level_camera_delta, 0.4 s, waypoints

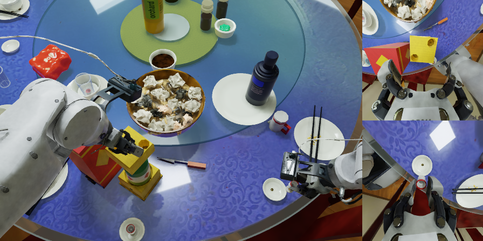R 325 799 272, -39 91 14, 34 0 94, 25. L -140 591 308, 18 94 30, 85 1 -53, 119. Camera 900, 0 85 52, 100 0 0

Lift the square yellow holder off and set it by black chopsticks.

R484518506500500500475 L500536502499508500501
